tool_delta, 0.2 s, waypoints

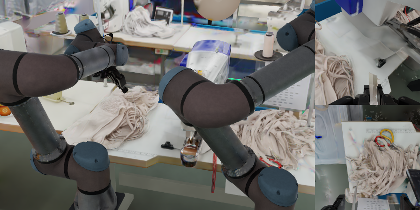R 525 516 1283, 14 88 46, -96 1 27, 88. L -140 659 1470, 43 89 14, 53 -12 -84, 15. Camera 945, 0 45 90, 100 0 0

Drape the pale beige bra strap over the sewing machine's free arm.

L504606550479500540486
